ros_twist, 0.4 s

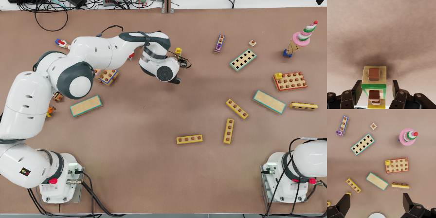R 504 -550 488, -8 0 -100, 4 -100 0, 90. L 603 -40 19, 69 -18 -70, 26 97 0, 56. Camera -89 23 1038, 35 1 -94, 0 -100 -1

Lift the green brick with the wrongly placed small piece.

right_twist: {linear: {x: 0.000, y: 0.000, z: 0.000}, angular: {x: 0.00, y: 0.00, z: 0.00}}
right_gripper: {position: 0.090}
left_twist: {linear: {x: 0.001, y: -0.001, z: 0.001}, angular: {x: 0.00, y: 0.01, z: 0.02}}
left_gripper: {position: 0.045}
